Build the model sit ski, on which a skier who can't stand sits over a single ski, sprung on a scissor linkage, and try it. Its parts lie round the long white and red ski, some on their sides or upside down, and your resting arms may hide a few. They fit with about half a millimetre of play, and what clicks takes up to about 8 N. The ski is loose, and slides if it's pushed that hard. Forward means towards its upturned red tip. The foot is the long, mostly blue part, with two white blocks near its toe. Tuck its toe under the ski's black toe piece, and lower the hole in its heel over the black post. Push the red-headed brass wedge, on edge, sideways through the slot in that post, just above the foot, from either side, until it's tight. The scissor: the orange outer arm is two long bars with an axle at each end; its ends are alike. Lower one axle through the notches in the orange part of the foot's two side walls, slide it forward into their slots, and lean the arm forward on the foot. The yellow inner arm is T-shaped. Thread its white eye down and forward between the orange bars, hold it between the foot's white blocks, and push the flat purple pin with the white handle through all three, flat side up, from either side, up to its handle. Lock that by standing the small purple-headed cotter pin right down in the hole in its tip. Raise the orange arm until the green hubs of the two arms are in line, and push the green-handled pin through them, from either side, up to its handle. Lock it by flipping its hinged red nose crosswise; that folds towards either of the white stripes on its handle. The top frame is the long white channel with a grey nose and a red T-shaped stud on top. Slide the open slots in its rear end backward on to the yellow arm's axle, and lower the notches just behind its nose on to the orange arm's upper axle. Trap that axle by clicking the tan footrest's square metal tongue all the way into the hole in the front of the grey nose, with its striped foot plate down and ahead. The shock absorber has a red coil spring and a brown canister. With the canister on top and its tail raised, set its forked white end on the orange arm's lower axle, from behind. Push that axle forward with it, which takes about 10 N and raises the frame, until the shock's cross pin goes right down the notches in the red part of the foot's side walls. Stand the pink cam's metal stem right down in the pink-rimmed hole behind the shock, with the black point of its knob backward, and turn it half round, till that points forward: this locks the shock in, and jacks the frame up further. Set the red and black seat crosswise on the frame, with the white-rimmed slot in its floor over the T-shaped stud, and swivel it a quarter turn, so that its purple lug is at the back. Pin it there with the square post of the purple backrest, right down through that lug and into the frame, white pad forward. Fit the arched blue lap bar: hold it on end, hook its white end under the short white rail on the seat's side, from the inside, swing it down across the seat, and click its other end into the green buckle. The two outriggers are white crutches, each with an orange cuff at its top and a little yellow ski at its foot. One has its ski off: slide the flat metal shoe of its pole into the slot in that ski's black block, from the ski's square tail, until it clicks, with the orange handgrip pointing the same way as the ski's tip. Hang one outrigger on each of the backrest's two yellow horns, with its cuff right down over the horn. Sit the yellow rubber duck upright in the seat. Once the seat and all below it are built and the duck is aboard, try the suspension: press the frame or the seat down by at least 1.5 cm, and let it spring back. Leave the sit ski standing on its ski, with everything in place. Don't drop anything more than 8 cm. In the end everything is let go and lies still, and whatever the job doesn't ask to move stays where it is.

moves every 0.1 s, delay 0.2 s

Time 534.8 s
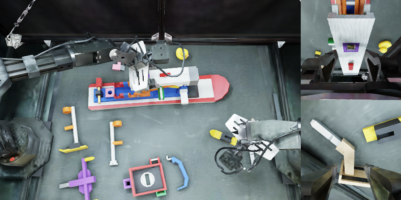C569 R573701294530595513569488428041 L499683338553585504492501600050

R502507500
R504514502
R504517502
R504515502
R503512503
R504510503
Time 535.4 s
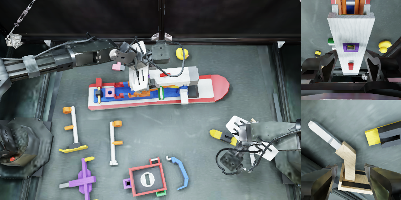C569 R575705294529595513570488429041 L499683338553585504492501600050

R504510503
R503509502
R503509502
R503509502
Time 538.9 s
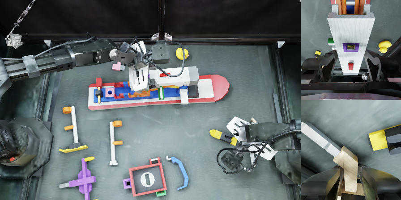C569 R577710295531594513569487428019 L499683338553585504492501600050

R496454497499501505490
R498444493498503507490
R504438486495504511490
R509437480493504514490
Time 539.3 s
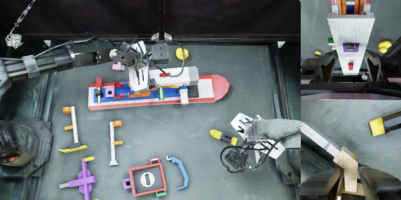C569 R578696294528595512568489427019 L499683338553585504492501600050

R499453475490502518490
R488470472489499520490
R475484470487497521490
R467490470487496522490
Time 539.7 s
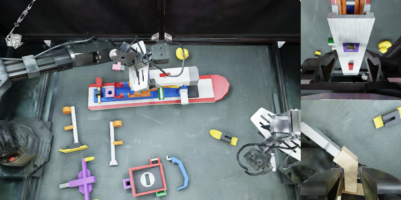C569 R579680287511599501566494425019 L499683338553585504492501600050

R462492470487497522490
R461493470488497521490
R461493471489498521490
R460493473489500521490
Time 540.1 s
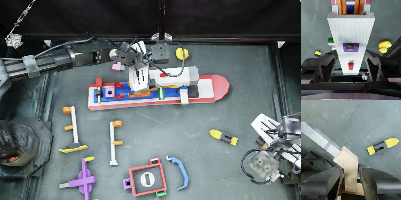C569 R568677278486598487569501427019 L499683338553585504492501600050

R472494480492500515490
R472493482492501515490
R468492481491501517490
R460488481490504520490
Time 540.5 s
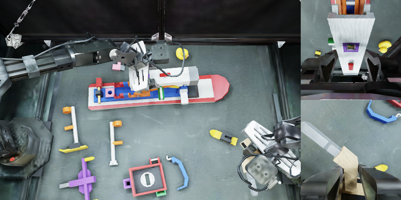C569 R557676271467592478567507426019 L499683338553585504492501600050

R458487483490506521490
R459487488491508520490
R461487492491509519490
R462486498493511519490
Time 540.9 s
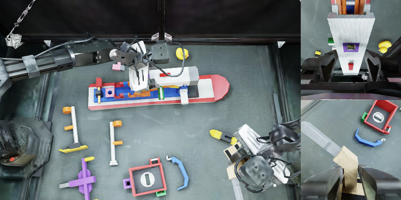C569 R544672267444578473559515420019 L499683338553585504492501600050

R464486503493513518490
R467487508495515517490
R470487513495516517490
R475489517497517515490
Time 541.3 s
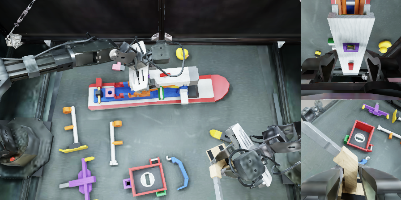C569 R532668269425563478542520411019 L499683338553585504492501600050

R480491518498516512490
R485493515498513509490
R490494513499510507490
R493496512500508506490
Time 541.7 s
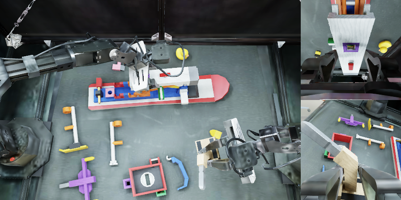C569 R525666276414551493521522405019 L499683338553585504492501600050

R495496509500507504490
R495496508500506504490
R495496507500506503490
R496496507501506503490
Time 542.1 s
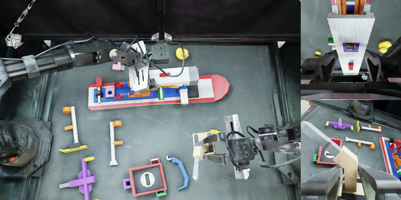C569 R524665280411546500512523403019 L499683338553585504492501600050

R496497506500506503490
R497497503499505502490
R498498501
R498498499
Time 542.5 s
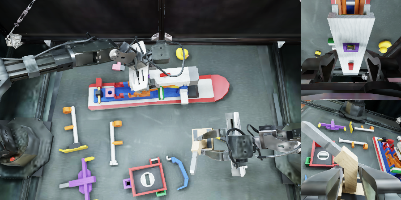C569 R523665283410544507505524403019 L499683338553585504492501600050

R498498498
R498498498
R498498497
R498498497
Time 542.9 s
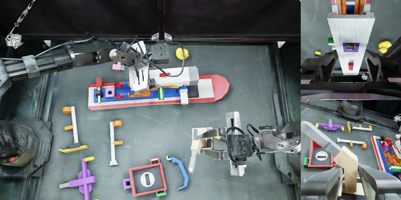C569 R523665283410544508503524403019 L499683338553585504492501600050

R498498497
R498497497
R498497497
R498497499
R498497499
R498498499
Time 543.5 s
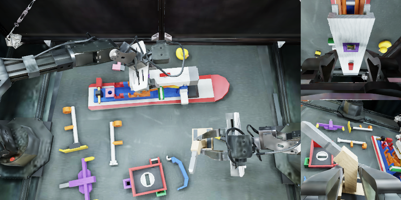C569 R523665283410544507504524403019 L499683338553585504492501600050

R498497499
R498498499
R499497499
R499497499
R498497499
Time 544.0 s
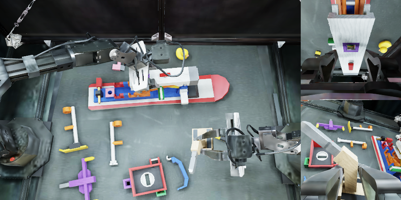C569 R523665283410544507504524403019 L499683338553585504492501600050

R498497499
R498497499
R498497499
R499497499
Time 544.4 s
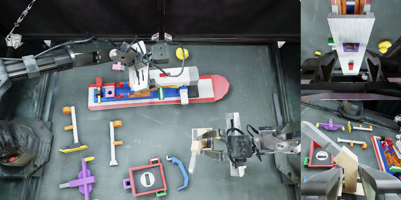C569 R523665283410544507504524403019 L499683338553585504492501600050

R499497513501507503490
R499498526502515505490
R503500535503520506490
R507503537504522505490
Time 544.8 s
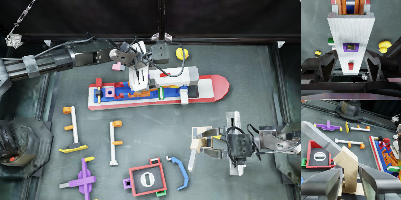C569 R523664287410541515496525403019 L499683338553585504492501600050

R512505539504522503490
R515506539505522502490
R519507538506522500490
R521507536507522499490
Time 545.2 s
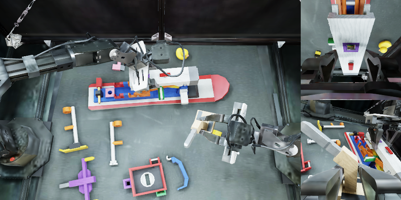C569 R527666301416536541469529410019 L499683338553585504492501600050

R524508533508521498490
R526508532508520498490
R528507531508520497490
R529507530508520496490
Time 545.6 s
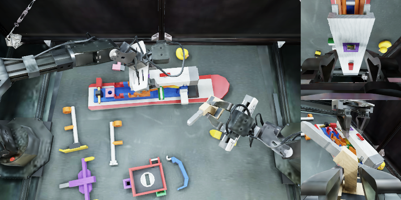C569 R535668313430533564447537424019 L499683338553585504492501600050

R530506528509519495490
R531505527510519495490
R531504525510519494490
R532503525511520494490
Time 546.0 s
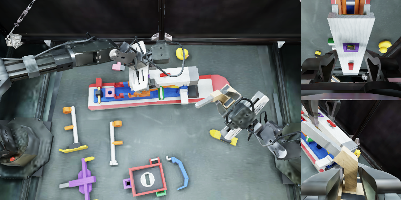C569 R546670323450529582433547442019 L499683338553585504492501600050

R531503524512520494490
R530502523512519495490
R523507526514518495490
R517512530515518496490
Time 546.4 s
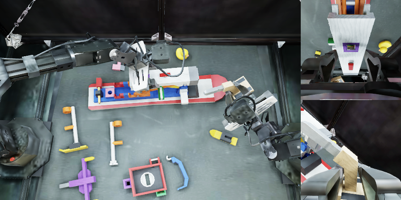C569 R556672330472520594426558466019 L499683338553585504492501600050

R508520530513514497490
R501521526511509498490
R498521521508505499490
R497511513505503500490
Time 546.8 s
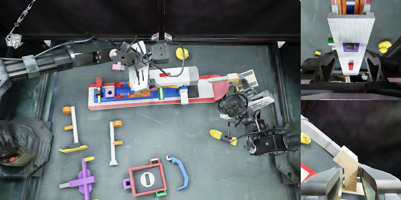C569 R560678340490506599426566488019 L499683338553585504492501600050

R498509510503502501490
R498509509503501501490
R499510509503501501490
R500505507
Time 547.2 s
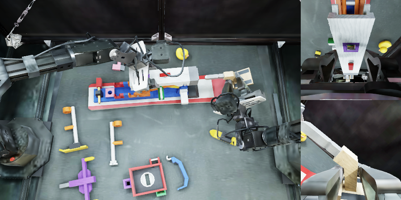C569 R560684343492502600426567493019 L499683338553585504492501600050

R500504505
R500504504
R500504504
R499504503
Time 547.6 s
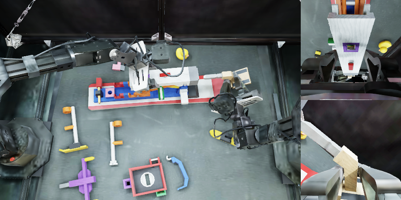C569 R559687345492501600427568494019 L499683338553585504492501600050

R499504503
R498503502
R499501502
hold
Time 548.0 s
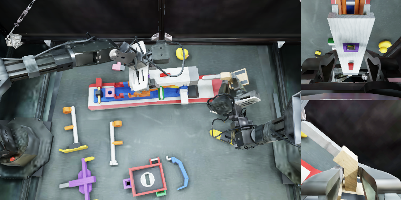C569 R559689345492501600427568494019 L499683338553585504492501600050

R500497501
R500496501
R500496501
R501496502
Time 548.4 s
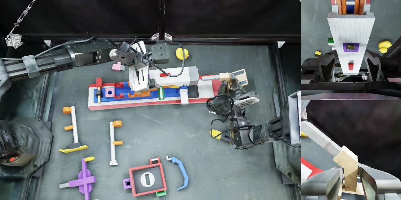C569 R558690345492501600427568494019 L499683338553585504492501600050

R501496501
R501497501
R501497501
R501496502
R501496501
R501496501
R501496501
R501496502
R501496502
R501496501
R501496501
R501496501
R501496501
R501496501
R501496501
R501496501
R501496501
R501496501
R501496501
R501496501
R501496501
R501496502
R501496501
R501497501
R501496501
R501496501
R501496502
R499497502
R496497503
R496497503
R496497502
R497497501
R496497501
R498497501
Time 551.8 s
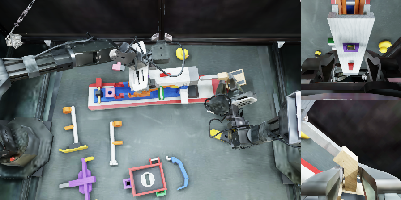C569 R557690346492500600426567494019 L499683338553585504492501600050

R499497501
R500497501
R500497501
R500497501
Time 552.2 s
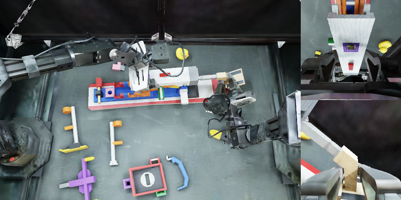C569 R556690346493500600426568494019 L499683338553585504492501600050

R500498501
R500498501
R500497501
R500497501
R500497501
R500497501
R500497501
R500497501
R500496501
R499495501
R499495501
R499497501
R500497501
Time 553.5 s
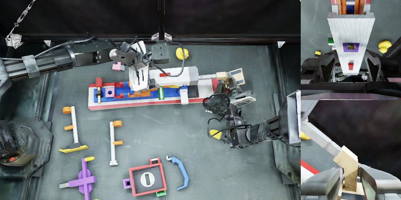C569 R556689346493500600427568495019 L499683338553585504492501600050

R500498501
R500497501
R500498501
R500498501
R500498500
R500498500
R500498500
R500498500
R500498500
R500498500
R499498500
R498498500
R496498500
R496498499
R495498499
R495498499
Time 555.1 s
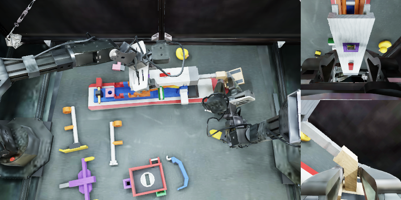C569 R555689346493500600426567495019 L499683338553585504492501600050

R494499499
R494499498
R493499498
R491499498
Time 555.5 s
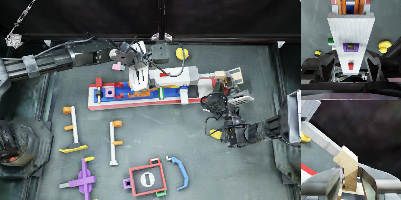C569 R555689347494500600426567496019 L499683338553585504491501600050

R491499497
R492499498
R492500497
R492500497
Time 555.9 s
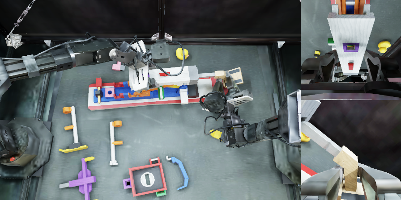C569 R555689347495500600426568497019 L498683338553585504491501600050

R492500497
R492500497
R492499497
R492499497
R492499497
R492499497
R492499497
R493500497
R493500497
R493500497
R493500497
R493500497
R493500497
R493500497
R493499497
R494499498
R496500498
R498500498
R499501499
R500501499
R502501499
R501501499
R503501500
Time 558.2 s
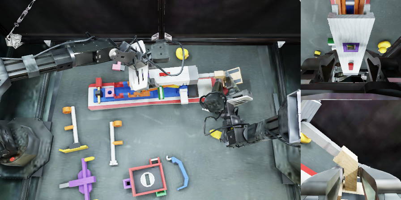C569 R553689347493500600425566495019 L498683338553585504491501600050

R502501500
R501501500
R500501500
R498501499
R497502499
R495502499
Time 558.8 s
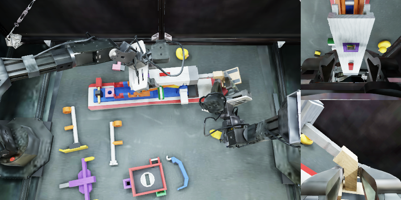C569 R553689346493500600425566495019 L498683338553585504492500600050

R496501500
R496502500
R497502500
R497502500
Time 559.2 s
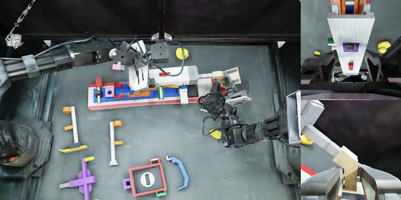C569 R552689346494500600425566496019 L498683338553585504491501600050

R501502500
R503502500
R503502500
R503502500
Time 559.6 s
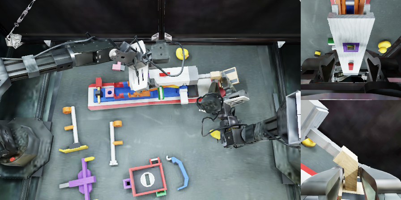C569 R551689346493500600425566495019 L498683338553585504492500600050

R503502500
R503502500
R503502500
R503502500
R504502500
R504502500
R503502500
R503502500
R503501500
R503501500
R499501500
R495501499
R492501498
R490501498
R489501497
R487501497
R487501496
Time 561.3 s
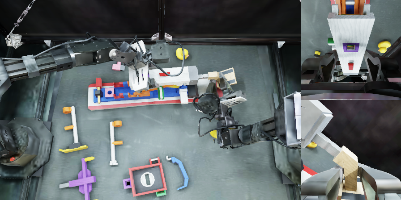C569 R548689346494500600425566496019 L498683338553585504491501600050

R487500496
R486500496
R486501497
R486501497
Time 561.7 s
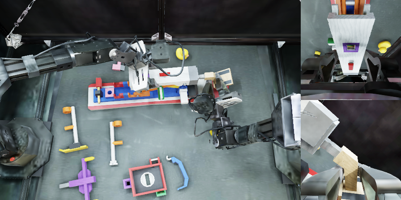C569 R545689345495500600425567496019 L498683338553585504491501600050

R486501496
R487500496
R487500497
R489500497
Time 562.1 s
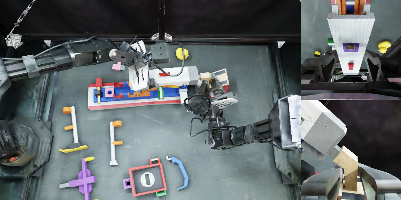C569 R542689345495500600426567496019 L498683338552585504491501600050

R489500497
R487500497
R489500497
R491499497
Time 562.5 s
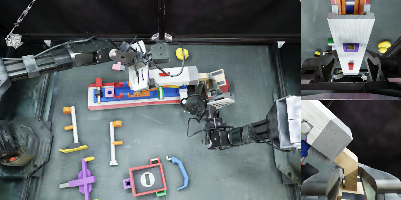C569 R540689345495500600426567497019 L498683338553585504491501600050

R491499497
R491499497
R492500497
R491499497500497500490
R491499497500497500490
R491499497500497500490
R491499496500497500490
R491499496500497500490
R491499497
R491499497
R491499497
R491500497499497500490
R494499498500498500490 L500500500500500500514
R497500499 L500500501500500500511
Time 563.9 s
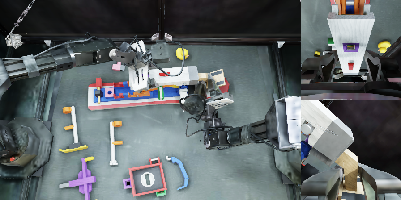C569 R540689345496500600426567497019 L498683338553585504491501600050

R499500500500499500490 L500500500500500500509
R501501500
R501501501500500500521
R500501500500500500521
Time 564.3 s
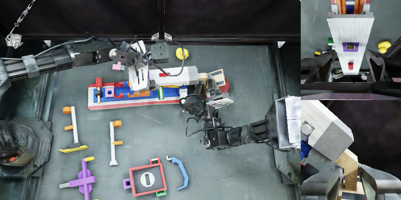C569 R540689345496500600426567497019 L498683338553585504491501600060

R500500500500500500517
hold
hold
hold
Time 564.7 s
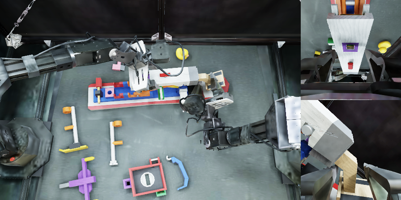C569 R540689345496500600426567497039 L498683338553585504491501600060

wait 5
R500500499 L495492500
R500500498 L491483500
R501495489 L482473502
R501490480499499500500 L476467507
R501488479 L477472509
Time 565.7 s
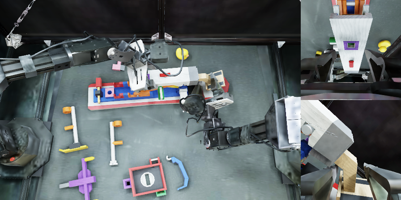C569 R540689344496500600426567497039 L496679337552585503493500600060

R504478482496497503500 L473481517500497502500
R508469485493495505500 L470487523500497503500
R510464486490494506500 L467486529501497502500
R508475490492495504500 L475489523
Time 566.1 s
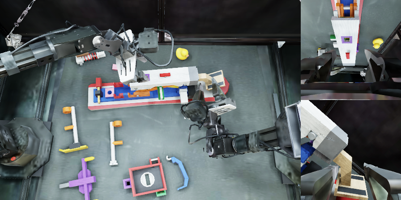C569 R540683338493505600424564491039 L488672341551586504492500600060

R502484494492494504500 L475494522500497501500
R497489496492492504500 L472501521
R494487498491491506500 L465504526499498502500
R496491499494493504500 L472504520499497501500
